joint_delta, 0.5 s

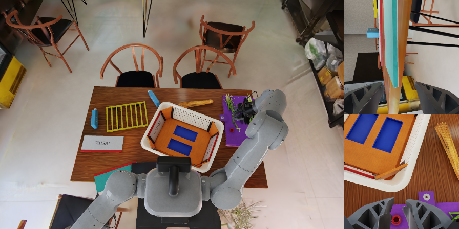R joints -126 66 67 -84 100 -39 62, 422 -333 250, 10 50 -86, 99 -8 7, 16. L joints -10 50 101 -87 29 5 80, -3 446 5, 91 35 -24, -22 -8 -97, 35. Camera -129 -13 1305, 46 3 -89, 4 -100 -2

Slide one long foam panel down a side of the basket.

R500500500500500500500501 L514501456448512517437493
